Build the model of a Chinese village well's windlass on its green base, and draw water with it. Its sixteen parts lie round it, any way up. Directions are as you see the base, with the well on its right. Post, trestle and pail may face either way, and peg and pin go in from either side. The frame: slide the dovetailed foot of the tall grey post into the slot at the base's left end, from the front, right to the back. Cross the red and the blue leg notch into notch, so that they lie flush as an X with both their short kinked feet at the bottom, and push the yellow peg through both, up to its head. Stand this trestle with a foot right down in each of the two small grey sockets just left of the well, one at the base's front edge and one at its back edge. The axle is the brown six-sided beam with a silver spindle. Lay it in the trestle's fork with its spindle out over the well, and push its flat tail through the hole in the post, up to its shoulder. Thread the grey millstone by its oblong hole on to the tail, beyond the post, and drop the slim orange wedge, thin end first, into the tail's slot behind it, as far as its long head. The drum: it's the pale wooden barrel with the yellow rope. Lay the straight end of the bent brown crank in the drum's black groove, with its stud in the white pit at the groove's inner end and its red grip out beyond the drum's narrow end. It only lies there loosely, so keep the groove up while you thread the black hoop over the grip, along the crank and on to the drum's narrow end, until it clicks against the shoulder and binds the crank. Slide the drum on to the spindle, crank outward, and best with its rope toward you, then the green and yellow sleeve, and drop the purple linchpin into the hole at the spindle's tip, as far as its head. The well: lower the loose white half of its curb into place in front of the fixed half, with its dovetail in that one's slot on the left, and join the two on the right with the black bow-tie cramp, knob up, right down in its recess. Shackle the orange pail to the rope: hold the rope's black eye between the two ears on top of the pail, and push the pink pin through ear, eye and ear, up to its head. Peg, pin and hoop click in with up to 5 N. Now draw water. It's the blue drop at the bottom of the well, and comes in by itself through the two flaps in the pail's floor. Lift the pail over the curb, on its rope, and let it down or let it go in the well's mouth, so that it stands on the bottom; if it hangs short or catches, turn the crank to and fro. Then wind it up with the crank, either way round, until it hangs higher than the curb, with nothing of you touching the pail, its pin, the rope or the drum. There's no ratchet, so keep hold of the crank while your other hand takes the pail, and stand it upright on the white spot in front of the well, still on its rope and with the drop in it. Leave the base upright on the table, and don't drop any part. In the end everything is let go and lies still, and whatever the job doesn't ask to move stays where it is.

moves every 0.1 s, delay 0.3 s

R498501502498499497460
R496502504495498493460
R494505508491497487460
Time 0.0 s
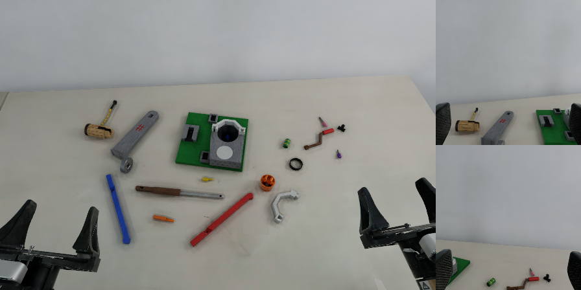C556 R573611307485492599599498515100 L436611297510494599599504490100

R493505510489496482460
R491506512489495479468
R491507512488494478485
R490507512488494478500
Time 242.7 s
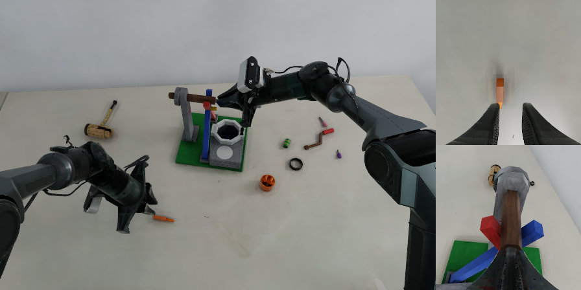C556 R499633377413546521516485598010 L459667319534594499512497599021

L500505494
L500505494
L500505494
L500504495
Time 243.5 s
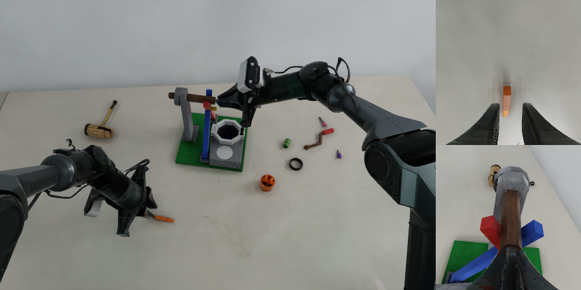C556 R499633377413546521516485598010 L458669318534594497513499599021

hold
L501506499
L502510498
L503513499
L502510500
L502508502
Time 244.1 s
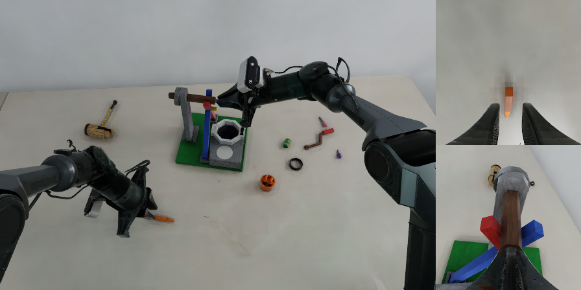C556 R499633377413546521516485598010 L459671317534594496513500599021

L502507502
L502508502
L502509501
L502508501
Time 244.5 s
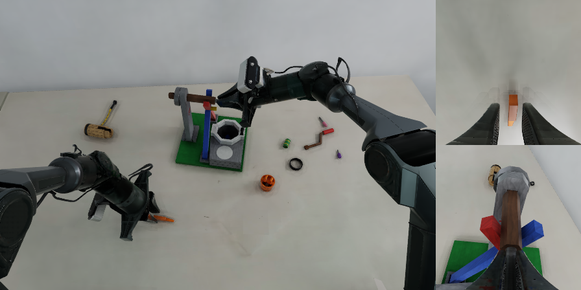C556 R499633377413546521516485598010 L460674316534594495513500599021

L501506501
L500503502
L500501502
hold
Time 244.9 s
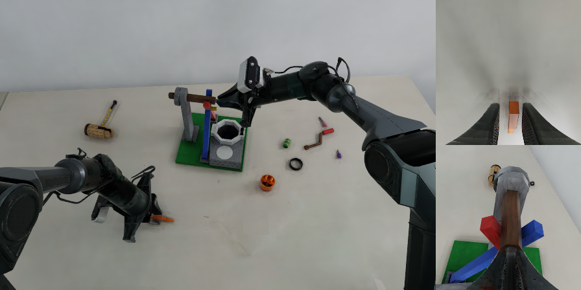C556 R499633377413546521516485598010 L460676316534594495513500599021

hold
L499501502
hold
hold
hold
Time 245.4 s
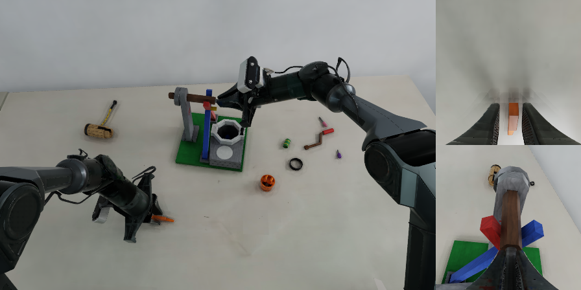C556 R499633377413546521516485598010 L460676316534594496513500599021

hold
L500500500500500499479
L500500500500500499479
L500500500500500499493
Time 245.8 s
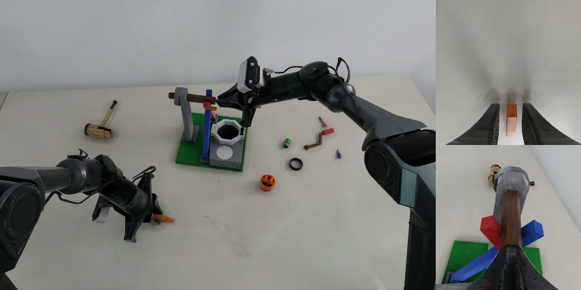C556 R499633377413546521516485598010 L460676317534594496513499599021

L499500500499500500494
L500500500499500500494
L500500500499500500494
hold
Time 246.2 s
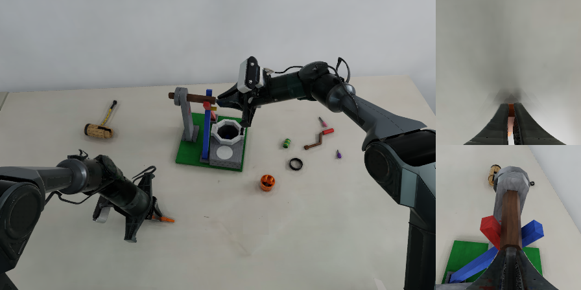C556 R499633377413546521516485598010 L461677317534594496513499599007

hold
hold
hold
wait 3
L500489501
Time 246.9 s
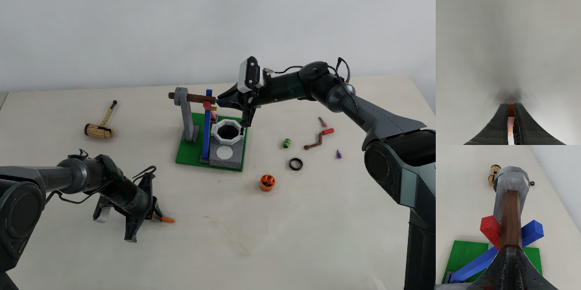C556 R499633377413546521516485598010 L461677317535594496514500599007

L501479502
L500465508505504502494
L499453516509508503494
L496456523514512506494
L494464527516515508494
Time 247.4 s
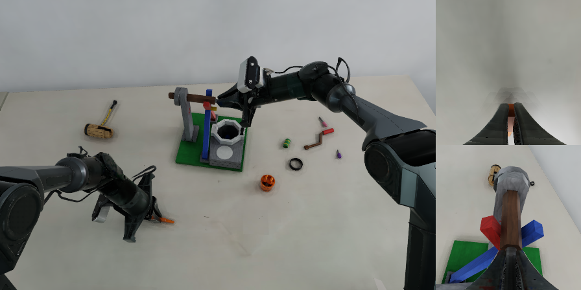C556 R499633377413546521516485598010 L461674316534594493514502599007

L495474529518516509494
L496478532518517509494
L498480534519517509494
L499480536520518508494
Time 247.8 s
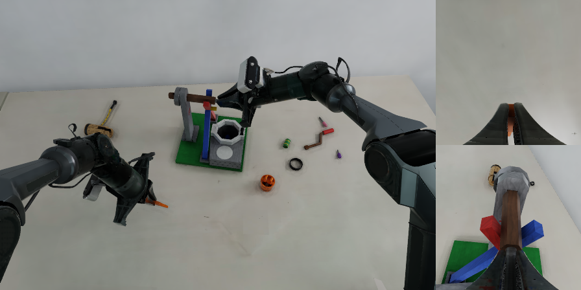C556 R499633377413546521516485598010 L458662323526596501527491596007

L501479537520518508494
L502478538520518509494
L503476538520518509494
L504476538520518509494
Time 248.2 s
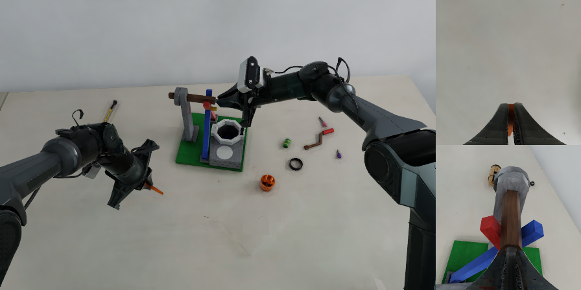C556 R499633377413546521516485598010 L456657333517598514547479586007

L506475537520518510494
L507474537520518510494
L509472537520518510494
L510470536520518510494
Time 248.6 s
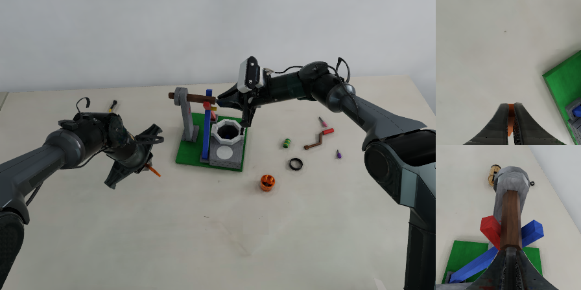C556 R499633377413546521516485598010 L456651344510595529565472571007

L511468535520518510494
L513466534520518510494
L514464533520518510494
L516462533520518510494
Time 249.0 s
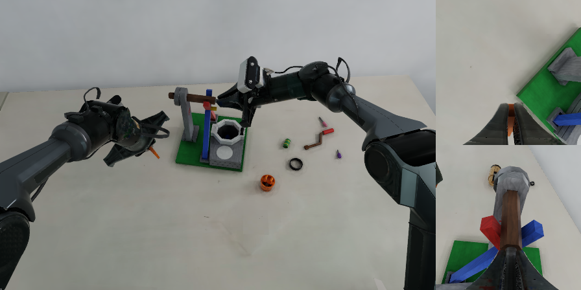C556 R499633377413546521516485598010 L456645353505591542578470555007

L517461531520518511494
L518459530520518511494
L520458528520518511494
L521456527521517511494
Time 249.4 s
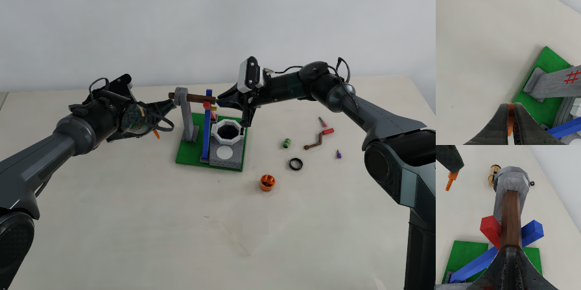C556 R499633377413546521516485598010 L459637363504583556590473535007

L522456524521517511494
L523456523521517511494
L523459522521516512494
L523462520521515512494
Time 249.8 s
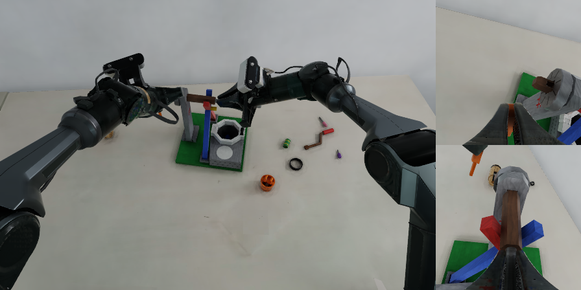C556 R499633377413546521516485598010 L462626372504572569597481514007

L522477515517513510494
L520489510513511506494
L518496507510509503494
L514499503507507501494
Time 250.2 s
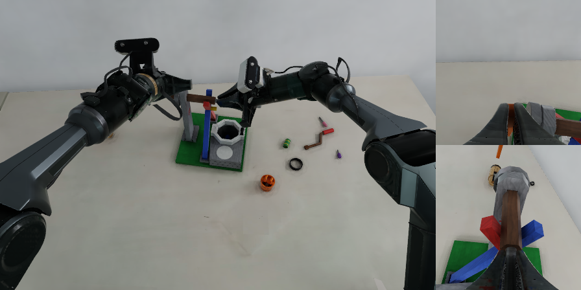C556 R499633377413546521516485598010 L467617378506559580600496496007

L511501500504505500494
L510502498503504499494
L510503498502503498494
L510504497502503498494
